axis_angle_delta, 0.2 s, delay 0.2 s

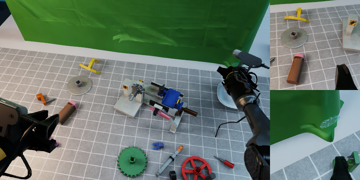R 648 -333 63, 71 -38 -59, -48 -88 -1, 29. L 270 234 243, 84 -18 -52, -21 -98 1, 27. Camera 93 -7 661, 57 9 -82, 16 -99 0

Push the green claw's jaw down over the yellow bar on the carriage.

right position: 0.7 -0.5 -1.2; rotation: 0.28 -0.34 0.90 0.7; gripper: 2.9
left position: -0.3 0.6 -0.7; rotation: 0.79 0.60 0.12 2.5; gripper: 2.6
